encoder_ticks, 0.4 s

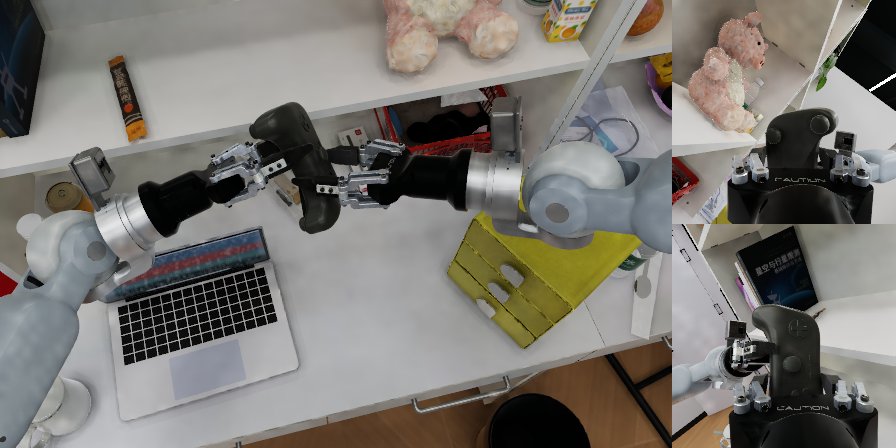R joints 60 45 -113 111 128 11 -18, 528 31 384, 43 87 -24, 76 -49 -42, 65. L joints 11 -37 32 -86 -103 21 48, 548 36 412, 20 -96 18, -78 -5 62, 65. Camera 175 73 922, 45 -10 -89, -21 -98 0
2726,2562,767,3309,3501,2176,1840,65,2173,1628,2412,1068,871,2289,2589,65

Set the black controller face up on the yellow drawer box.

2726,2562,767,3309,3501,2176,1840,24,2173,1628,2412,1068,871,2289,2589,30
